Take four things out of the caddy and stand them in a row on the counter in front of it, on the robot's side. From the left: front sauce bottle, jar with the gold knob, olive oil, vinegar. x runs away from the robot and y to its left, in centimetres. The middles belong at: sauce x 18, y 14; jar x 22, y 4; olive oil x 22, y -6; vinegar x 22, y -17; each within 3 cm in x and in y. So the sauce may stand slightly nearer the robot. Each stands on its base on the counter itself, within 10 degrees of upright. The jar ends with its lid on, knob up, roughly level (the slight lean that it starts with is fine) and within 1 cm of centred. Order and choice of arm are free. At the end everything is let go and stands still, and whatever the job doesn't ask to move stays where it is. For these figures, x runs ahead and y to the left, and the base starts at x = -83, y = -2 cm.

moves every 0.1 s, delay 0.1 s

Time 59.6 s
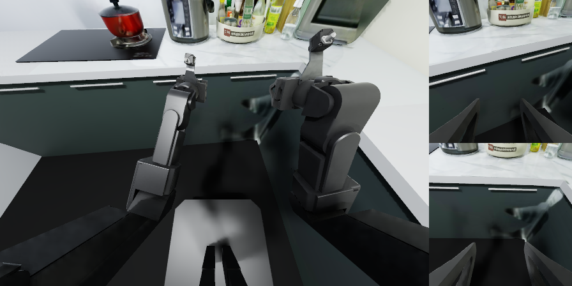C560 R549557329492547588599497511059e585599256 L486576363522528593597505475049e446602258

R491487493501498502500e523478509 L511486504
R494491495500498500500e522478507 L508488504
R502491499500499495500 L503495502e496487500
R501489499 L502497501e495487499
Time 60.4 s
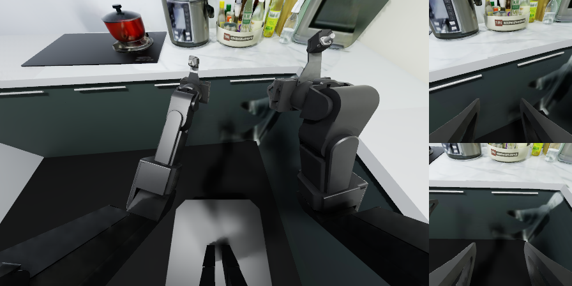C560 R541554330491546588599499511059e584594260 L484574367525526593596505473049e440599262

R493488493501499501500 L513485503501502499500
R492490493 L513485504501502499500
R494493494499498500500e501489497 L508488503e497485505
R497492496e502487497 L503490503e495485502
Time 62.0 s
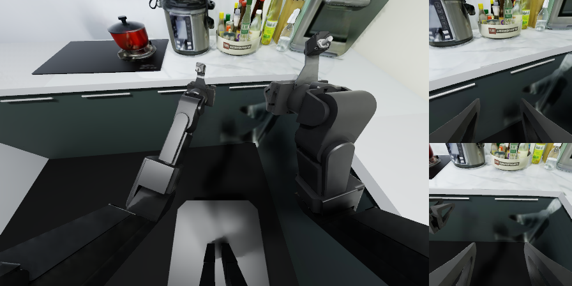C560 R543554327490544589599499512059e587596259 L495580367529524593595504469049e444600262

R502490505503498501500e499496494 L508485503501501499500
R506488512507496502500e509496491 L518475505503503498500
R513493515507498504500 L523469507504504497500
R518503519507499501500 L527465508505504497500
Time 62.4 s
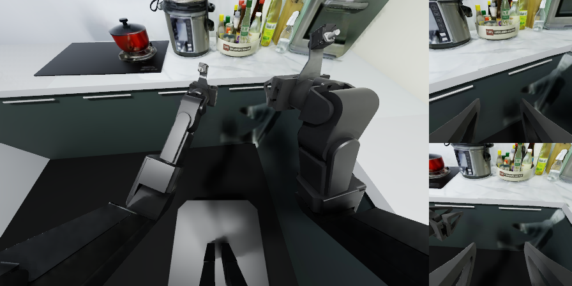C560 R542550329482535592598501518059e589596258 L497578367530523592595504468049e445599262

R523509521507500500500 L528466507505505497500
R523513520505500500500 L526471506504505498500e506487523
R518512515503500500500 L525470507503504497500e505485524
R515509511501501500500 L526469507504504498500
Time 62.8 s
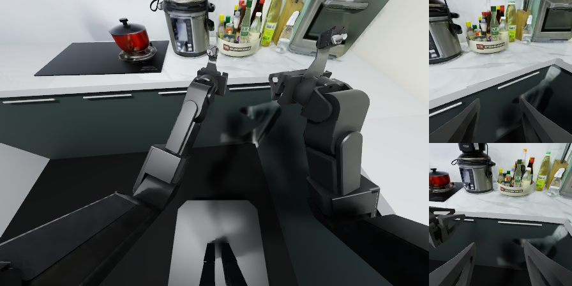C560 R547550337478522595598500522059e596594253 L507566369537518591593502462049e449595270

R511508507500501500500 L523470507504504498500
R508507504 L523475505503504498500
R506507501 L518479505503503498500
R505505499 L515483504502502498500e500487516
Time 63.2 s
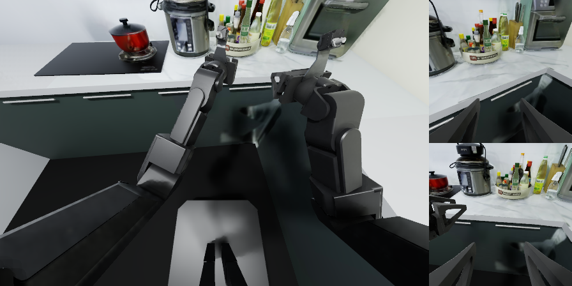C560 R549550339479519596598500522059e598594251 L514557372541514590591502459049e452591277

R505505499 L513486503502502498500e497487515
R505505499 L511487502503502501500
R505505499 L503492504
R504503500 L503493504501500500500
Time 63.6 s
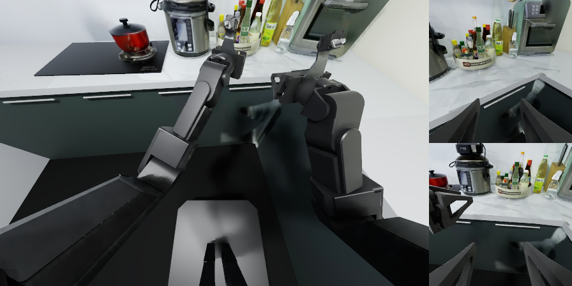C560 R550551339479520596598500521059e598594251 L520552372544512589590501456049e453587282

R502501500 L505491503e495491510
L506490503502501499500e494490511
L506490503503502501500
L502493503
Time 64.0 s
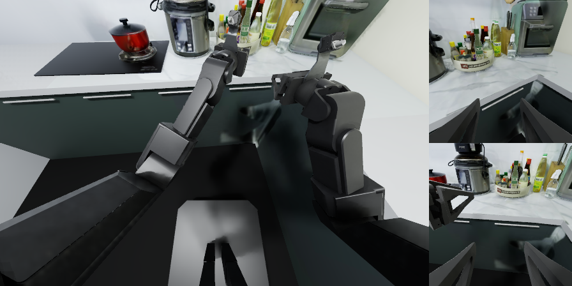C560 R550552339479520596598500521059e599594251 L522550372545511588589501454049e452585284

L501496502
L501496502
L501496502
L501496502
L501497501
L501497501
L500497501
L500498501
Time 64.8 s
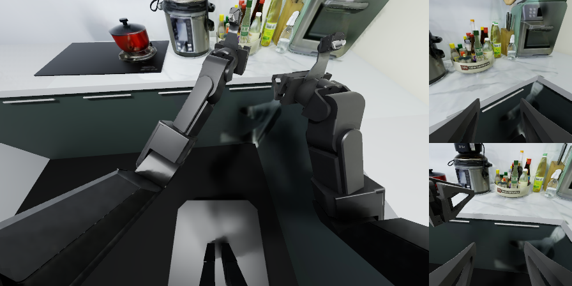C560 R550552339479520596598500521059e599594250 L522549373546510588589501454049e452585285

hold
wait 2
B505500500
B510499500
B515499500
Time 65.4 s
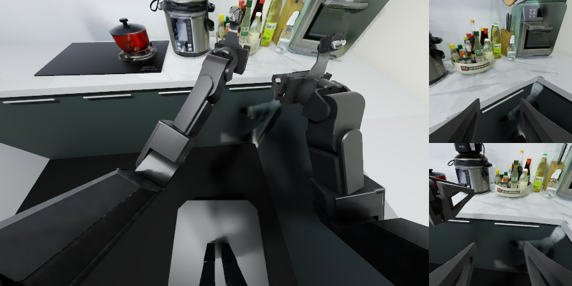C560 R550552340479520596598500521059e599594251 L522549373546510588589501454049e452584286

B518498500
B520498500
B520498499
B520498499
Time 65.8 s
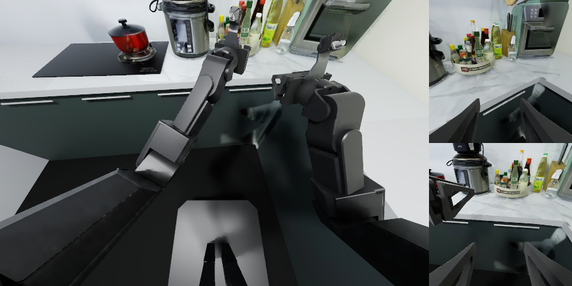C559 R553553340481520596598500519059e601595250 L526550374547510588588501452049e455586287

B520498499
B520498500
B520498500
B520498499
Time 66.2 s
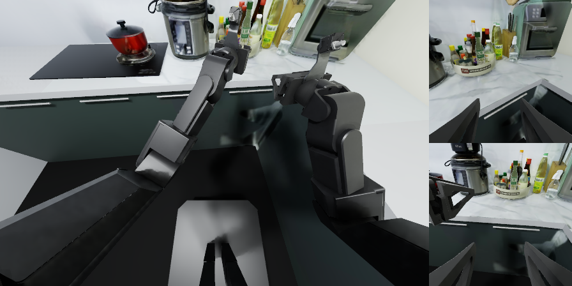C560 R553553339480520596598500521059e601595250 L525550373546510588589501454049e455586285

B520497499
B520497499
B520497499
B520498499
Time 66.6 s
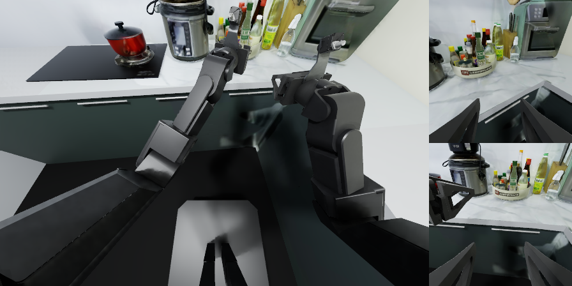C560 R552552339479520596598500521059e601594251 L525549373546510588589501454049e455585285

B520498499
B520498499
B520498500
B520498500
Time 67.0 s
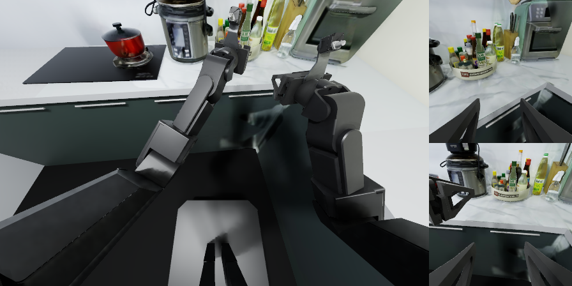C560 R551549335480520596598500520059e599591245 L524546369546510588588501453049e453582281

B520497499
B520497499
B520497499
B520498500
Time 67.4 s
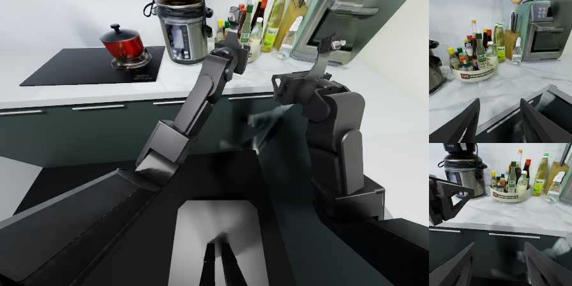C560 R550554340479520596598500521059e598596251 L522550374546510588589501454049e452586286

B520498500
B520498499
B521498499
B521498499
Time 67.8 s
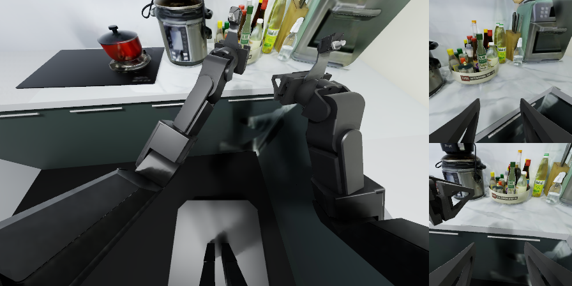C560 R554552338480521596598500521059e602594249 L526549372546510588589501454049e456584285

B521498499
B520497499
B520497499
B520497499
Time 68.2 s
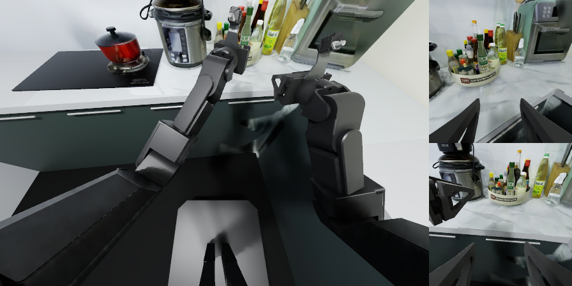C560 R549553338480521596598500520059e596595249 L521550372547510588588501453049e450585285

B520498500
B520498499
B520498499
B520498499
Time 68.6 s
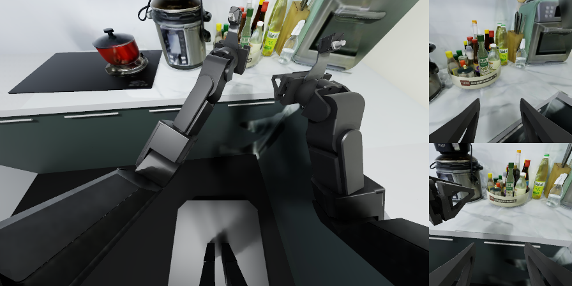C560 R550554337480521596598500521059e598596248 L523551371546510588588501453049e452586284

B520498500
B520497500
B520497499
B520497499
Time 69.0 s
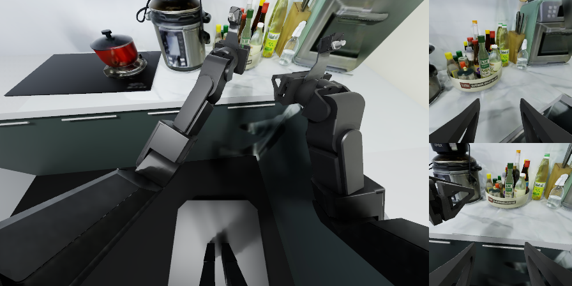C561 R552554338479521595598500522059e601596250 L524551372545510589589501455049e454586283

B520498499
B520498499
B520498499
B520498500
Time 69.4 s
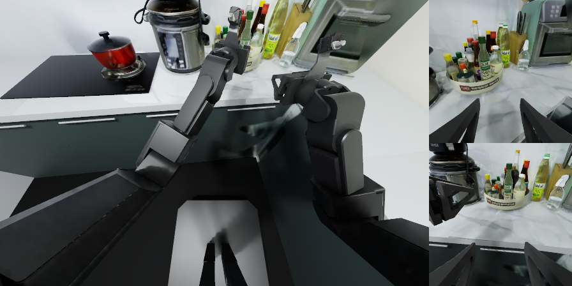C560 R549553335479521596598500522059e598595247 L521550369545510589589501454049e451586281

B520498499
B520498499
B520497500
B520497500
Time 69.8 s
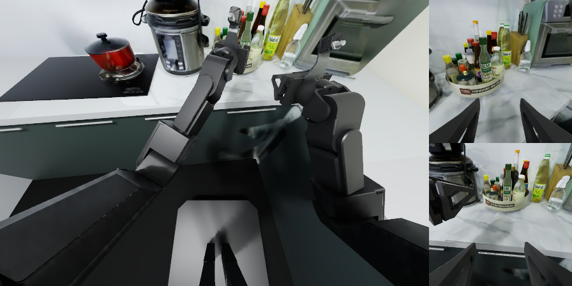C560 R548550340481521596598500520059e595592251 L521547374547510588588501453049e449583287

B520497499
B520498499
B520498499
B520498499
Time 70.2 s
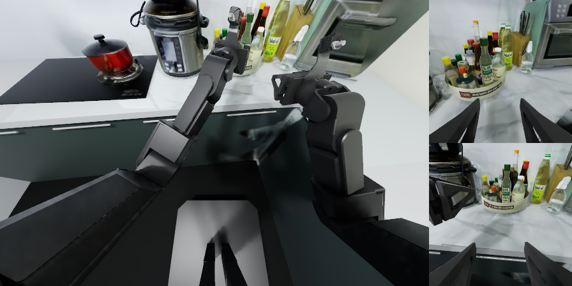C560 R553555339481521596598500520059e600597249 L525551373547510588588501453049e454587286

B520498499
B521498500
B521498500
B521497499
